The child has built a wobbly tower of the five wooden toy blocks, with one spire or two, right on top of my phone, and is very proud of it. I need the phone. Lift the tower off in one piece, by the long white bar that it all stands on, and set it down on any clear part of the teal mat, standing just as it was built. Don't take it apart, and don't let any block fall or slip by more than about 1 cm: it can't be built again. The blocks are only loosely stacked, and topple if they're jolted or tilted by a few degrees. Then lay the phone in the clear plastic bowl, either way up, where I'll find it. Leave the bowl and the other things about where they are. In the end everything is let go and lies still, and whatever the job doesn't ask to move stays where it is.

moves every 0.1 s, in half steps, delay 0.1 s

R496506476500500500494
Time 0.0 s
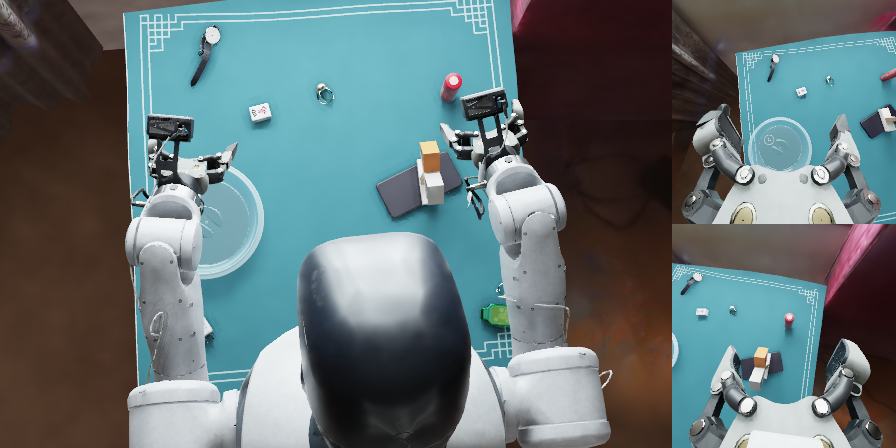C582 R552855346483556581597496523121e580851222 L435857333503560580600501495121e439847211

R492512451498502500494
R488522435496502500487
R484524430498500500490
R486526432498502498494
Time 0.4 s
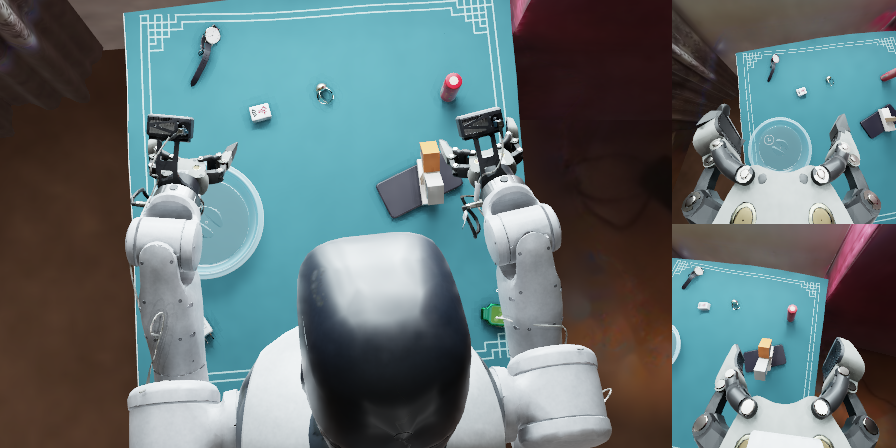C582 R550857336484556581597496522108e580849212 L435857333503560580600501495121e439847211

R486530432496502498490
R484534432496500500490
R486536436496502500494
R486542436496502500489
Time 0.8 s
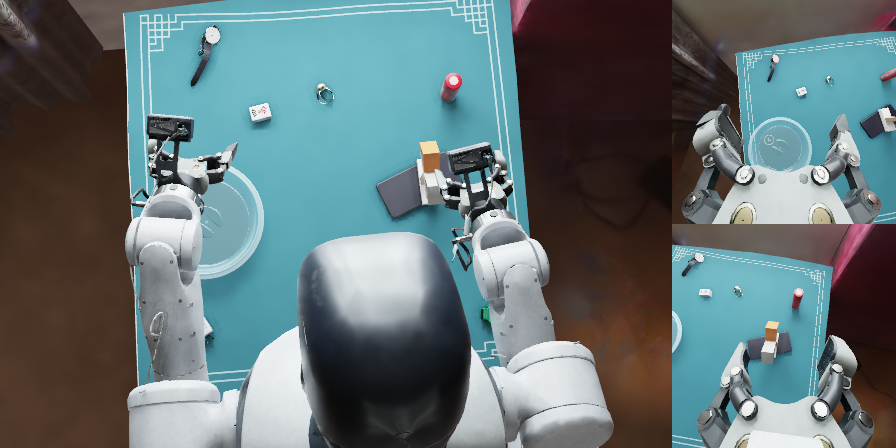C582 R548863324486557581598495521098e580844198 L435857333503560580600501495121e439847211

R483546438496500500490
R487548441494502499494
R487552447494502499490
R486562451496502500490
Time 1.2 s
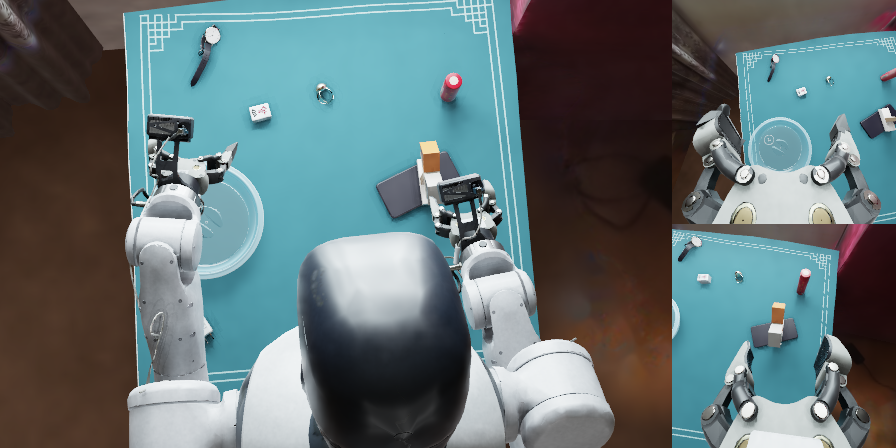C582 R545871313487558580598495520086e580837187 L435857333503560580600501495121e439847211

R488564455496502500494
R489568461494502497490
R491572471494502497490
R490570475494500499494
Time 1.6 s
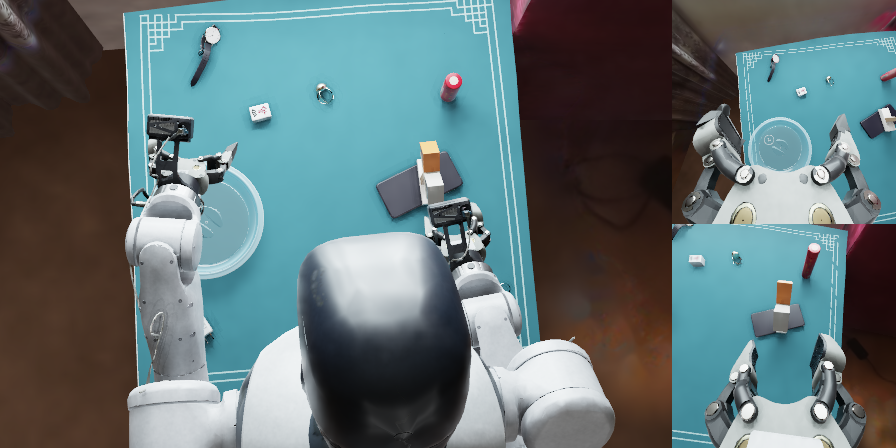C582 R543884306489559580598494519072e579834182 L435857333503560580600501495121e439847211

R491568483496500500489
R493564491498502500490
R494554495498502498494
R496542500
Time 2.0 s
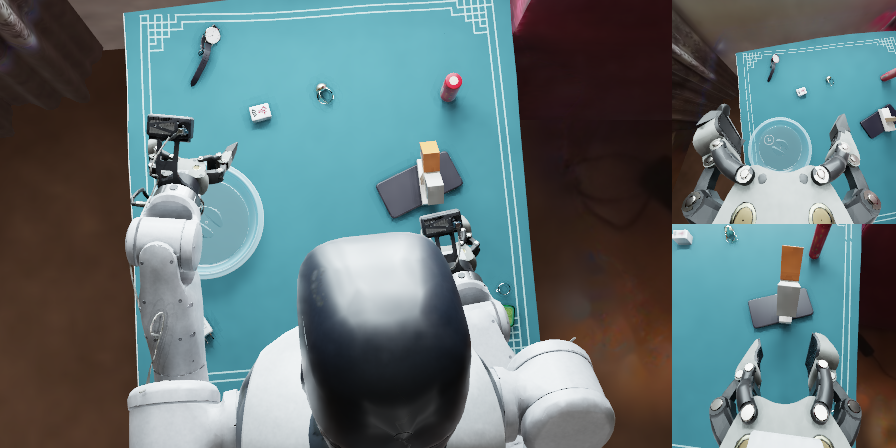C582 R542896304489561579598494518062e578834183 L435857333503560580600501495121e439847211

R498528500
R498522502498502500494
R498520504498502500494
R498520504
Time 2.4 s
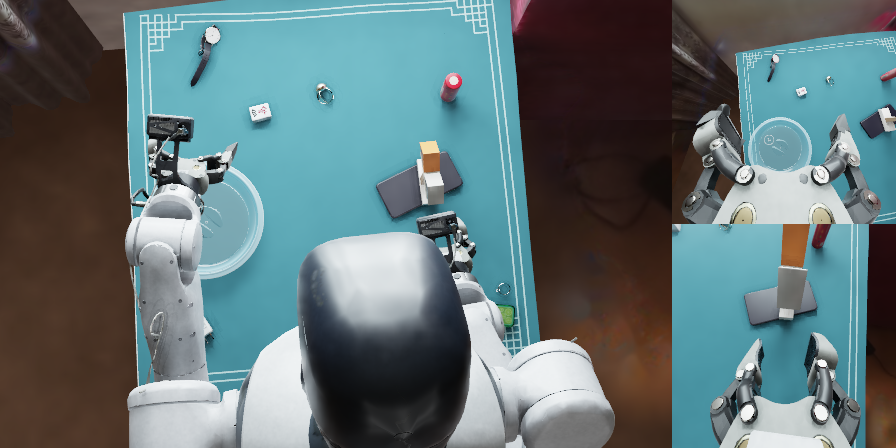C582 R541901304490561578598493518057e577836184 L435857333503560580600501495121e439847211

R500518502
R500516502
R500514504
R500514504
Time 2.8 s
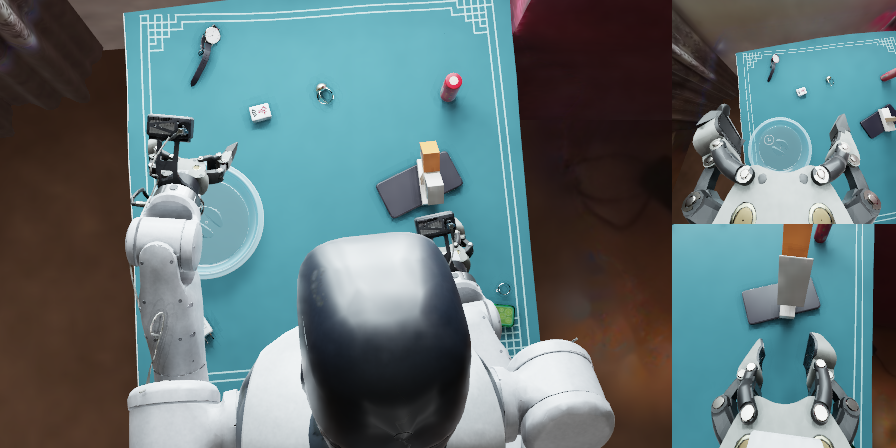C582 R541904305490561578598493518057e576837185 L435857333503560580600501495121e439847211

R500512502
R500508500
hold
hold
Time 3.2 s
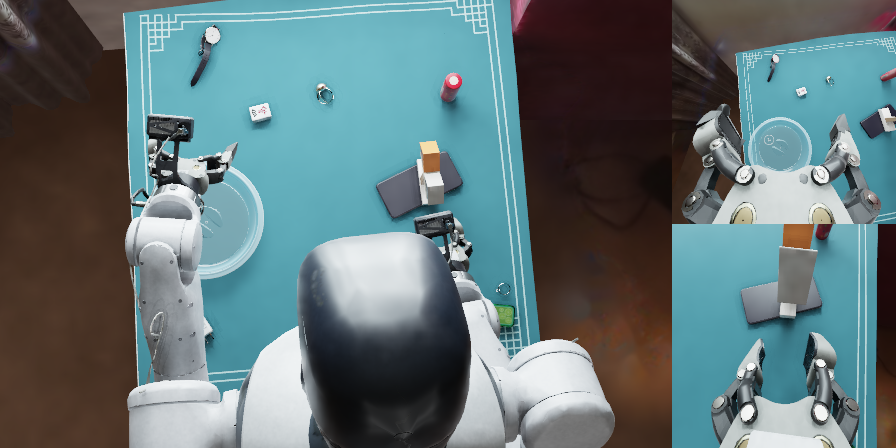C582 R541906305490561578598493518057e576838187 L435857333503560580600501495121e439847211

hold
R499510516
R497520530
R496524544
R494524546
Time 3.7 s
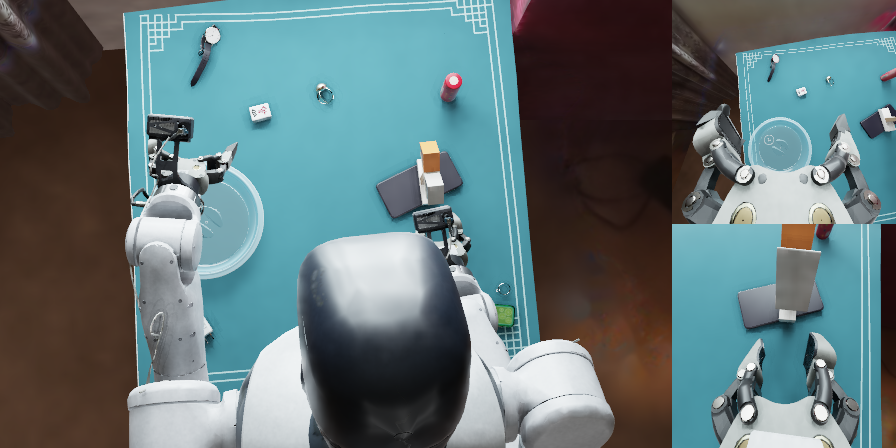C582 R540909310490562578598493517057e575841190 L435857333503560580600501495121e439847211

R497516536
R498514528500500500495
R498514526500500500495
R496510524
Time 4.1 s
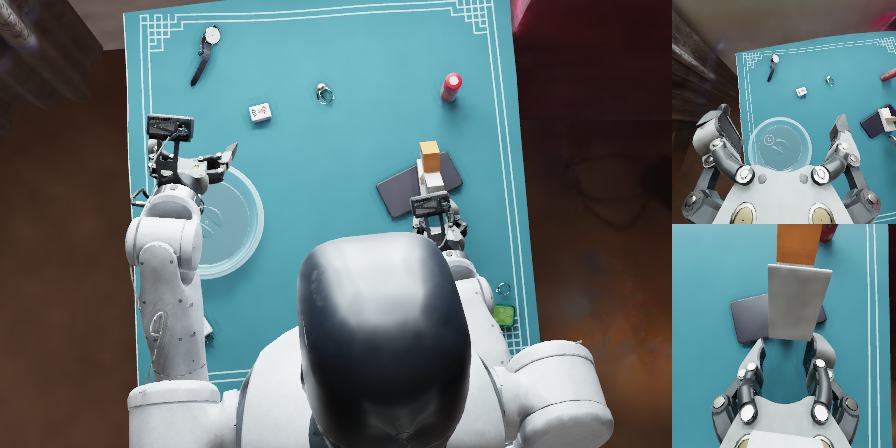C582 R540913316491562578598493517053e573844196 L435857333503560580600501495121e439847211

R496506518
R497506514500498500495
R497506512500498500495
R499506514
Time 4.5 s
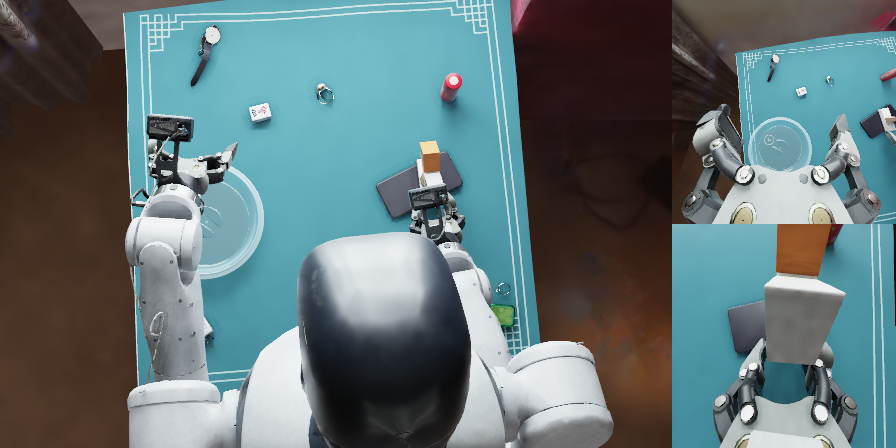C582 R539914320490561578598493518048e572846200 L435857333503560580600501495121e439847211

R501506512
R499504508500500500492
R499502508500500500492
R499502506500500500488
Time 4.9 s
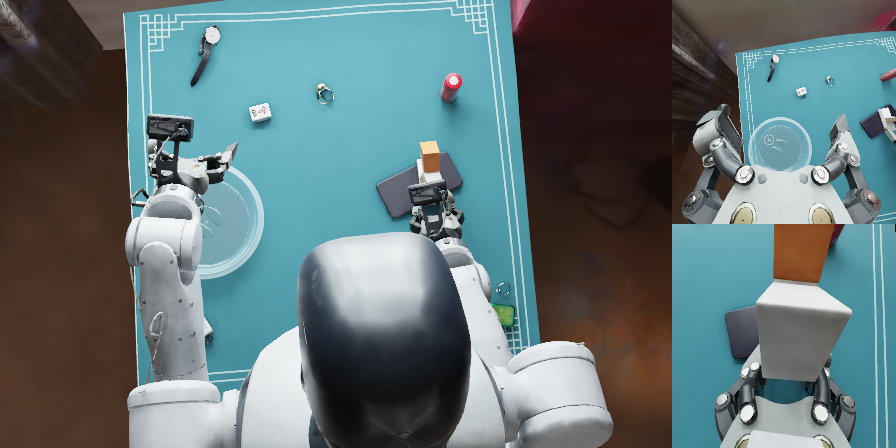C582 R539914321490561578598493518041e572847201 L435857333503560580600501495121e439847211

R500502504500500500492
R500502500498500500488
R500500500498500500492
R500498502500500500469
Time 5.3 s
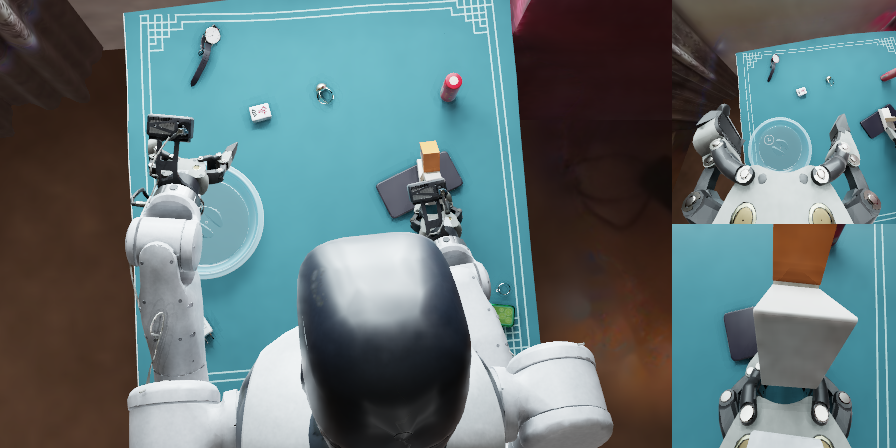C582 R539915322490562578598493518031e572847202 L435857333503560580600501495121e439847211

R500498502500500500470
R500498502500500500470
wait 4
R500498500
R500496500
R500494500
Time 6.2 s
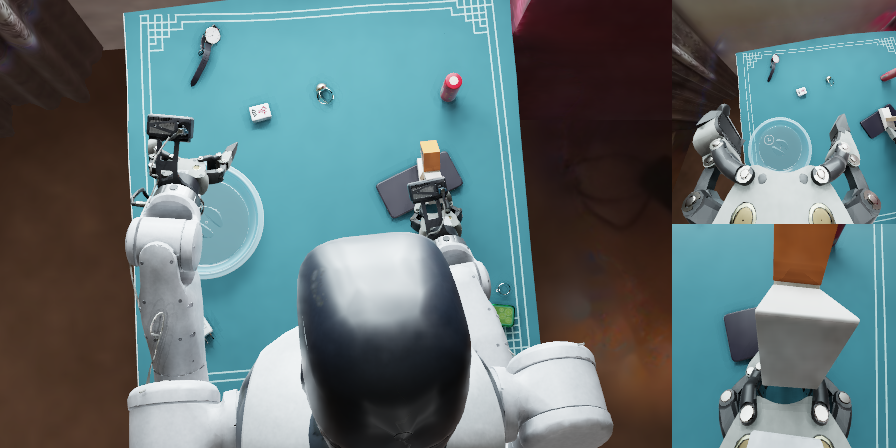C582 R539914322490562578598493518030e572847202 L435857333503560580600501495121e439847211

R500496498
hold
R500502496
hold
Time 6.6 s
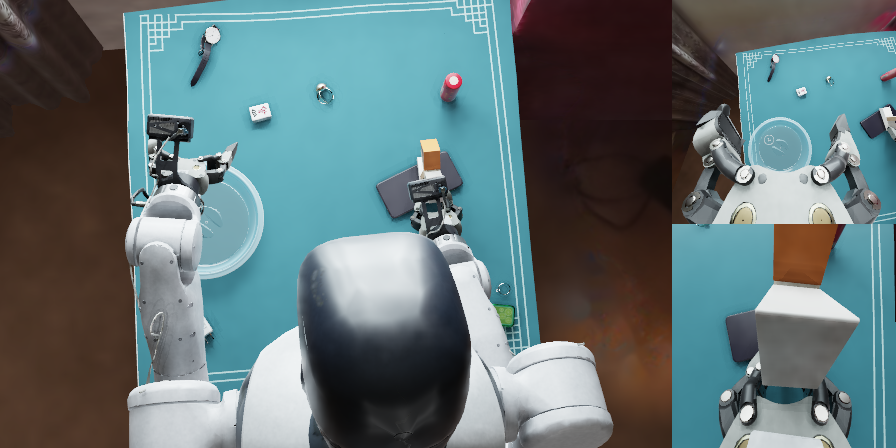C582 R539914322490562578598493517030e572847202 L435857333503560580600501495121e439847211

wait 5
R500498498
R500496496
R503494494 L512508501500502500500
R503492490 L524516502498504502500
R505494486 L542530502496508502500
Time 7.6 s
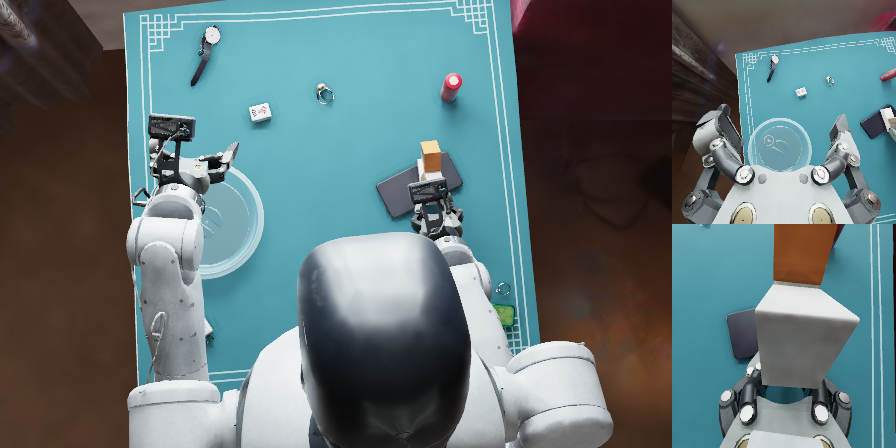C582 R539912321490562578598493518030e572846200 L437858333503560580600502494121e440847211

R508496483 L552536503496510502500
R508498481 L560540501494514503500
R508500481 L564542500493516505500
R507500485 L550530500496512504500
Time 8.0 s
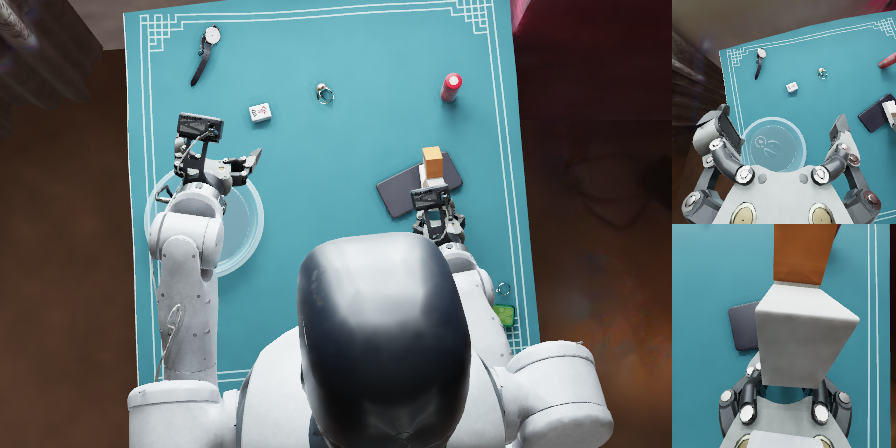C582 R540912317490562578598493518030e573845197 L448866333508563577599505486121e441847211

R510500483 L550530500496514504495
R510500479 L558534501493518505495
R508502481 L548530500493514505500
R508500481 L548528500493516505500
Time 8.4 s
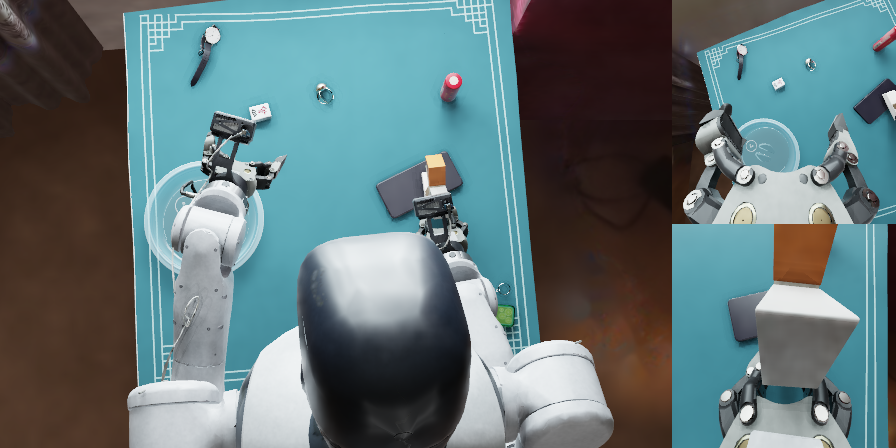C582 R541912313490562578598493518030e574843194 L458872334514567573597507476116e441847213

R510498477 L558534499493520505500
R510500479 L548528498495514506500
R512502479 L550526498493516505500
R512500475 L560532497492520505500
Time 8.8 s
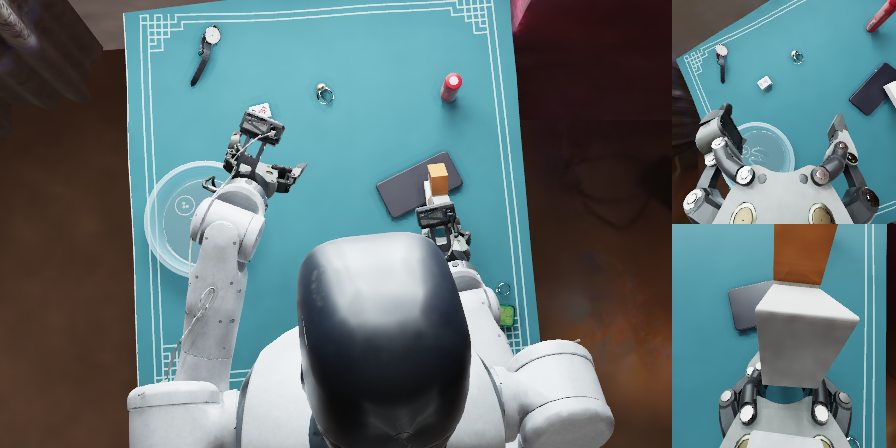C582 R543912310490562578598493518030e576841191 L468878333519571568593509464116e442848216

R510502477 L550526498494516503500
R510502477 L551526496493518505494
R512498475 L559530495493522507494
R512500477 L549524496493516505500
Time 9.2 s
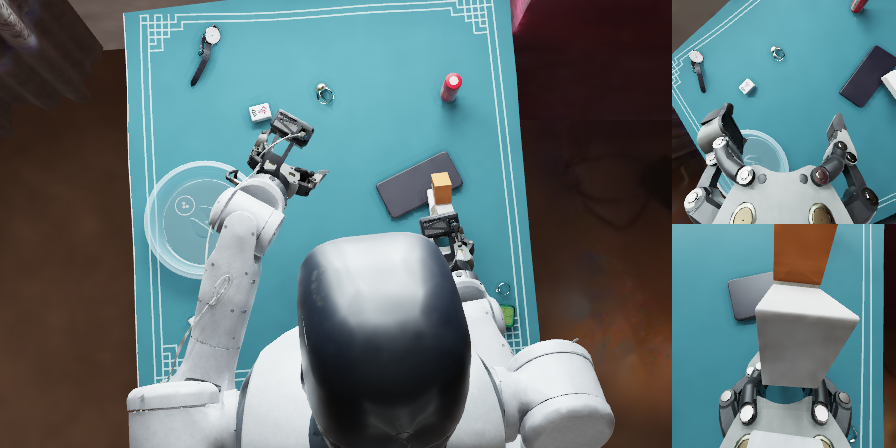C582 R544912305490562578598493518030e577838187 L479884333525575561586511451112e443848220

R512502477 L547524496493516505500
R512502473 L559530495493522507500
R510502479 L545522496493516505500
R510504477 L545520496493516505500
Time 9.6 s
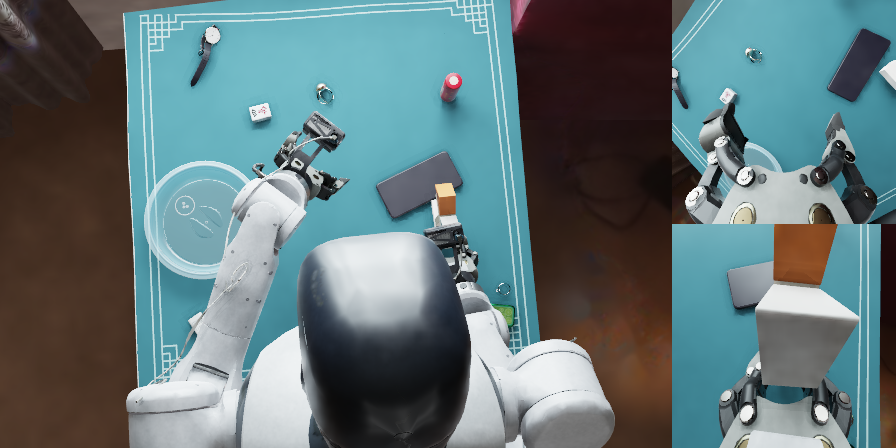C582 R546912300490562578598493518030e578835184 L489889332529579554580512441111e445847226

R512502475 L557526493491522507500
R510504479 L545520494493516505500
R510506481 L545518496493516505495
R512506477 L557526491491524507495
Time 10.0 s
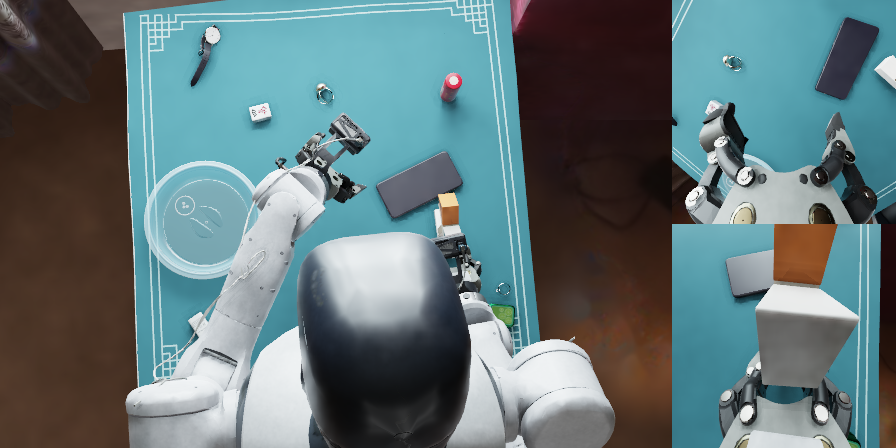C582 R547913296490562578598493518030e579833181 L498894331532583546571512431109e447847231

R510506481 L543516494495516506500
R510510483 L541516494495516506500
R510510481 L553526491491522507500
R510514475 L567526488489526509500
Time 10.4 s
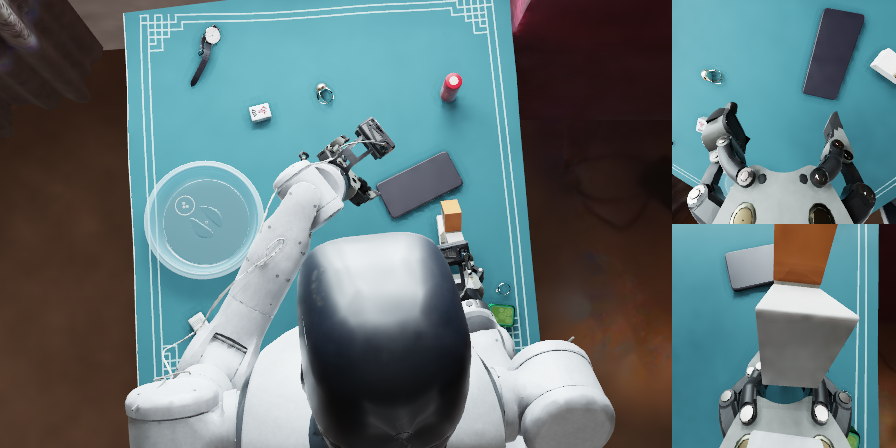C582 R549914292490561578598493518030e580831180 L508899329534586537560511420107e451845237

R510514477 L565524488489526509500
R507510487 L541514494493516505500
R507508491 L531512495495512506495
R507508491 L537516491495516506495
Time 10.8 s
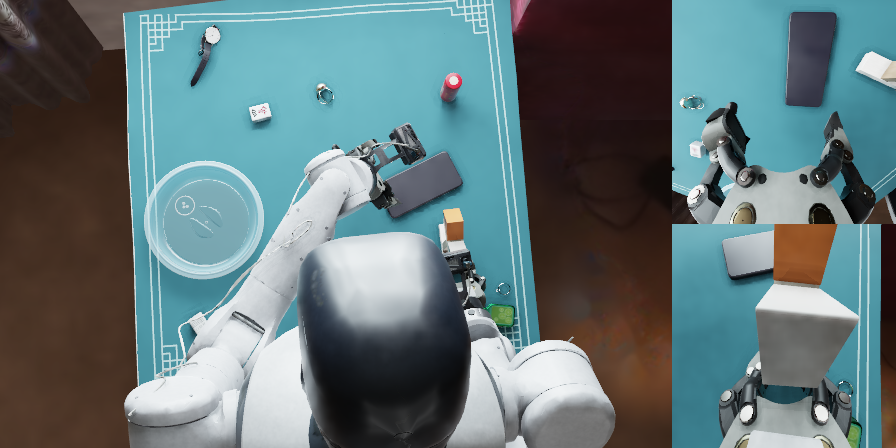C582 R549915289490561578598493518030e580830178 L517903328534590527548508413105e456842245

R507508491 L529508494496512504500e504488528
R505508492 L520506498498508504500e500488528
R505508494 L518510498497510506500
R504508496 L525510494496512504500
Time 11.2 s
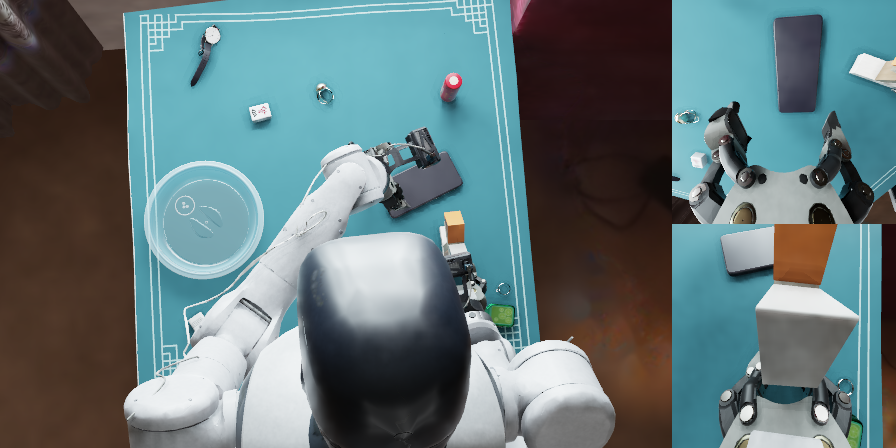C582 R550916288490562578598493518030e580830178 L523905326533592522541507409102e458840249

R502504498 L524506496498510502500
L514504497498506502500
R502502500500500500514 L512504497498506502500
R502502500500500500508 L512502497e496490520
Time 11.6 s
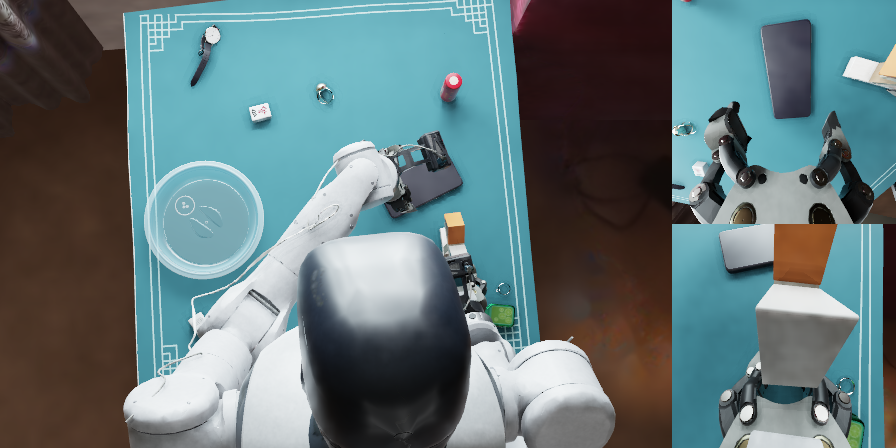C582 R550917288490562578598493518031e581830178 L526906326533593518536506407102e460838253

R502502500500500500506 L510502497500504502500e492492517
R502502500500500500512 L502504500500506504500
R502500500500500500512 L506504499
R500500500500500500512 L512502499498504500500
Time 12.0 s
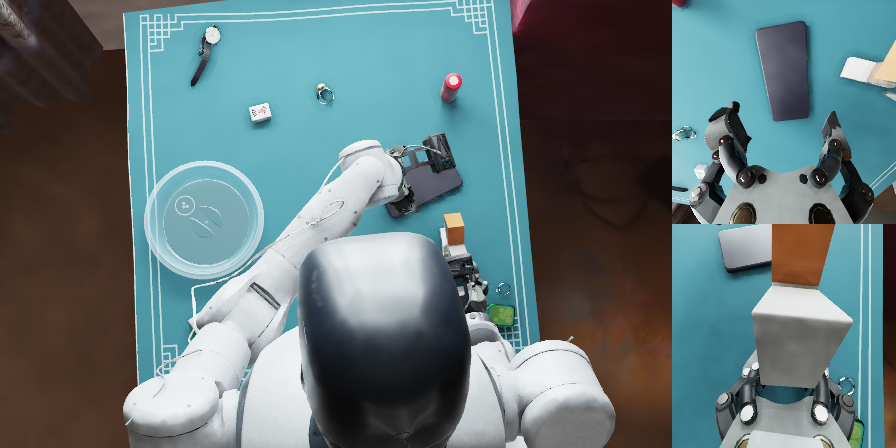C582 R550917288490562578598493518048e581830178 L528907325533593517533505406102e460836255

R500500500500500500506 L512504497498506502500
L506502499
L504500500e493496507
Le491498507
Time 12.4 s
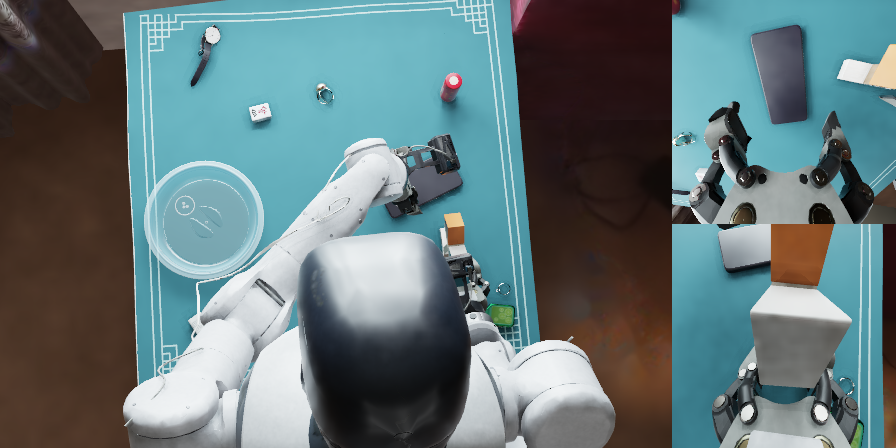C582 R550917288490562578598493518054e581830178 L530907325533593515531504405102e461835256

hold
hold
hold
R500498496 L502516498
R501496490 L504532496
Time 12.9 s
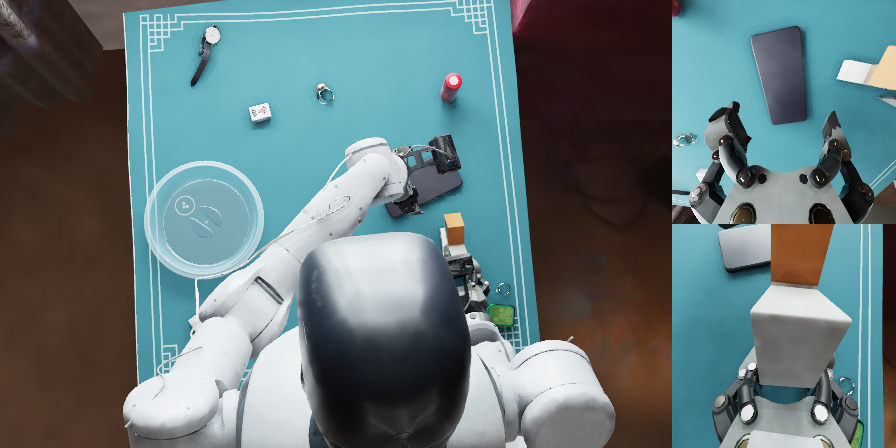C582 R550917288490562578598493518054e581829178 L530908325533593515531505405102e461834258

R502490478 L506546497
R505486470 L510550499
R506480458 L508544499
R508474453 L506536501
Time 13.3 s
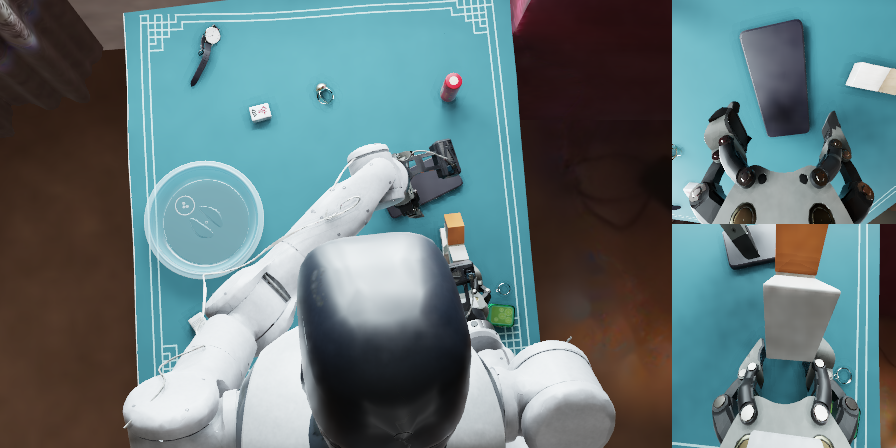C582 R551914283490561578598493518054e582825174 L532918325533593515531504405102e464833259

R508470451 L504524502
R508468455 L502514500
R505472466 L502508500500498500490
R504476474 L502506500500498500490e497492512
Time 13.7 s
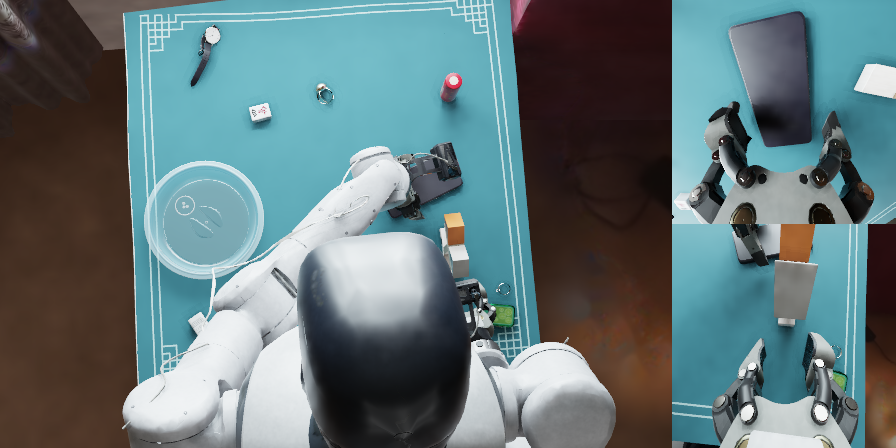C582 R552908274490562578598494518054e583817169 L532922325532593515531504405099e467831260

R503484484 L502504502500500500460e493492511
R503490490 L496502504502502502460
R502494496 L498500500502500500460
R502496500 L500500500500500500460
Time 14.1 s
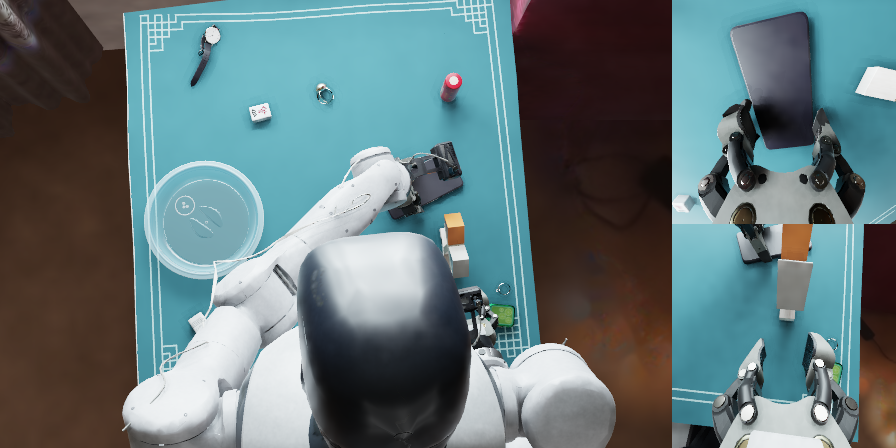C582 R552906272490562578598494518054e584814167 L533922325533593516532505405078e466830262

L500490500500502500460
L498478500500502500460
L494456497500498500490
L488438497500494498490
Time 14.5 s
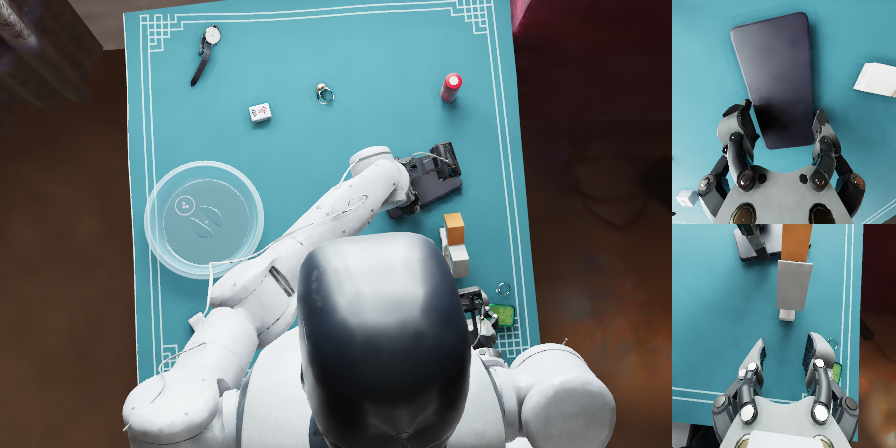C582 R552906272490562578598493518054e584814167 L531918324531594515531505405078e462832260

L468446495502486496490
L447460491502480498490
L439470485500478498490e435528468
L439476487500478496490e439522468
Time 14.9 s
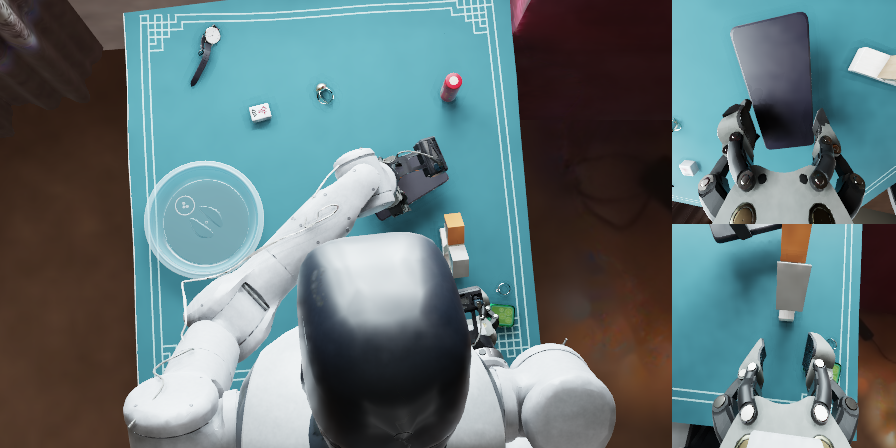C582 R552906272490562578598493518054e584814167 L521909323530593520544505410078e452838254

L433484486500480500490
L433490484500478500490
L435492486500476498490
L431496484500476498490
